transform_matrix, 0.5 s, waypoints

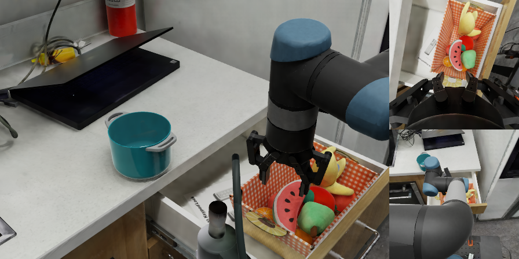R 480 82 216, 5 -13 -99, -94 -35 0, 58. Camera 149 595 746, 60 -55 -58, -67 -74 0
matrix: 0.350 -0.935 0.053 0.480 -0.927 -0.354 -0.126 0.082 0.137 -0.005 -0.991 0.216; gripper: 0.058

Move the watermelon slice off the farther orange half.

matrix: 0.463 -0.884 0.065 0.473 -0.873 -0.468 -0.140 0.070 0.154 0.008 -0.988 0.181; gripper: 0.059
